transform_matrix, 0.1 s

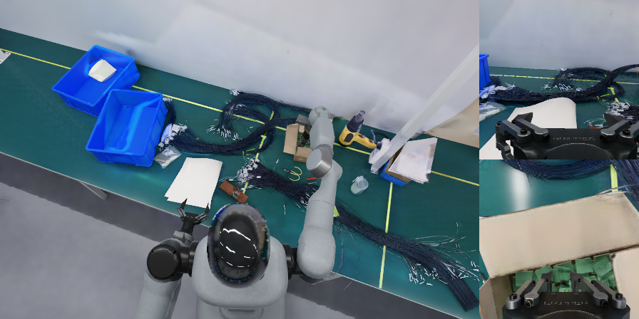R 684 -312 39, 7 13 -99, 93 -37 2, 25. L 306 208 168, 95 -18 -24, -18 -98 1, 102. Camera -119 -12 1398, 46 2 -89, 3 -100 -1
right matrix: 0.369 0.927 0.069 0.684 0.918 -0.375 0.126 -0.312 0.142 0.017 -0.990 0.039; gripper: 0.025
left matrix: 0.239 -0.179 0.954 0.306 -0.035 -0.984 -0.176 0.208 0.970 0.009 -0.241 0.168; gripper: 0.102

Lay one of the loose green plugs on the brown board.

right matrix: 0.370 0.927 0.071 0.683 0.918 -0.376 0.128 -0.312 0.145 0.018 -0.989 0.044; gripper: 0.014
